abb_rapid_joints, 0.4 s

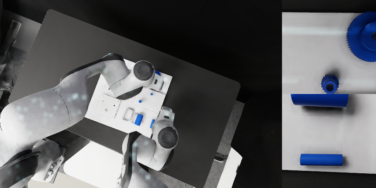R joints 18 4 -18 -162 4 166 -51, 365 -257 84, 0 0 -100, 100 4 0, 78. L joints -21 37 -13 -104 12 139 4, 546 -102 91, 0 0 -100, 1 -100 0, 38. Camera 448 -132 910, 4 2 -100, 35 -94 0
T_ROB_R: MoveAbsJ [18.1,4.0,-18.1,-162.0,4.5,165.8,-51.4], vmax, fine, tool0;
T_ROB_R: g_MoveTo 77.9;
T_ROB_L: MoveAbsJ [-21.0,37.1,-13.0,-103.7,12.4,139.3,3.9], vmax, fine, tool0;
T_ROB_L: g_MoveTo 37.6;

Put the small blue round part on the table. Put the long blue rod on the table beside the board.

T_ROB_R: MoveAbsJ [17.7,12.0,-10.5,-160.8,17.5,172.2,-56.8], vmax, fine, tool0;
T_ROB_L: MoveAbsJ [-21.9,43.6,-11.8,-100.6,13.7,142.8,3.4], vmax, fine, tool0;
T_ROB_L: g_MoveTo 37.9;
